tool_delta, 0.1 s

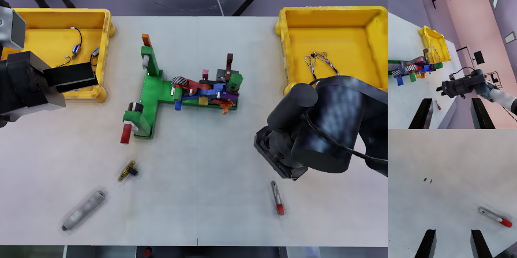R 186 519 83, 1 100 -4, 61 -4 -79, 41. L -154 279 168, 91 22 36, 34 -89 -31, 45. Camera 602, 0 96 29, 100 0 0

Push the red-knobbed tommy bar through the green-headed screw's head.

R492524512499499478501 L500500500500500500501
